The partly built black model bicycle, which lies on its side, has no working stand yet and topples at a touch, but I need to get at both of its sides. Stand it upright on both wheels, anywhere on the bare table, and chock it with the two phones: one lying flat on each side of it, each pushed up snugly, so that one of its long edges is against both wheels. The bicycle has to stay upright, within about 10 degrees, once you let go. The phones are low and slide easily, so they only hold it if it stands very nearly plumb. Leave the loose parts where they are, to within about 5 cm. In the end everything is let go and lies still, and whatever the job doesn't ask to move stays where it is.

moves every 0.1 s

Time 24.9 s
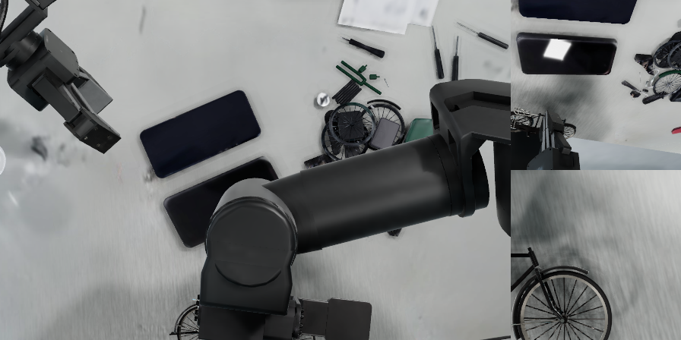C581 R497710240500600502488502401003e560634269 L459677288560563450527425439093e401610248

R496479523509493500498
R492478530512491501498
R491481534514491501498
R494487523510493501498
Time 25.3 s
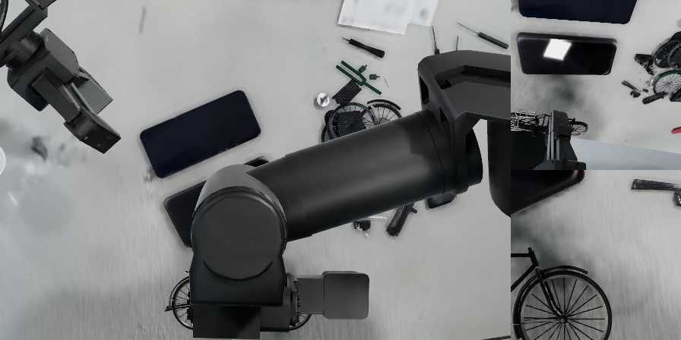C581 R494703251498598517498517402003e556628274 L459677288560563450527425439093e401610248

R494487523510493501498
R493486529513491500498
R493488523510493500498
R493488524510493501498
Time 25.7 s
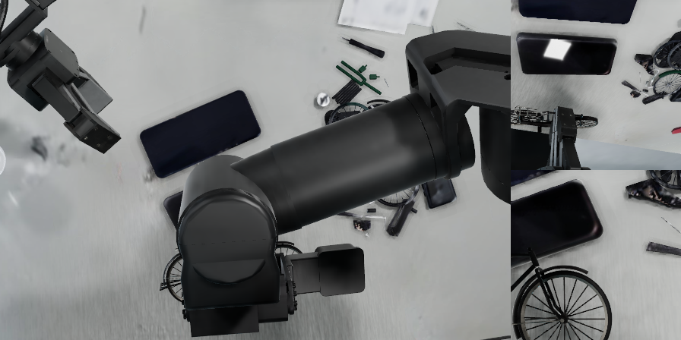C581 R492699261495595531508531405003e553624276 L459677288560563450527425439093e401610248

R493485530512492501498e492479512
R494487523509494500498e492480512
R494486524510493500498
R493486529513491500498
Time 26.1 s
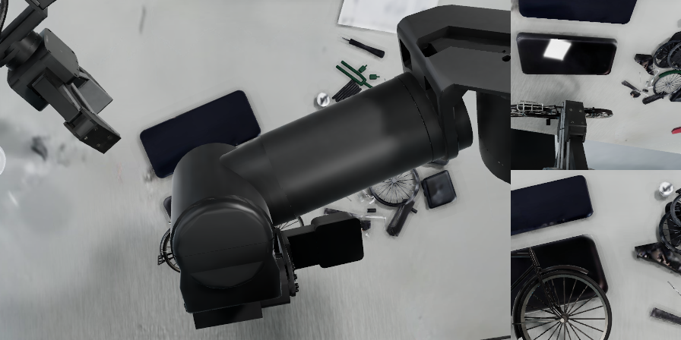C581 R490694272490589545517546413003e551619279 L459677288560563450527425439093e401610248

R494488523510493501498
R494490519508494501498e499496502
R494487523510493501498e498491505
R494487524510494500498
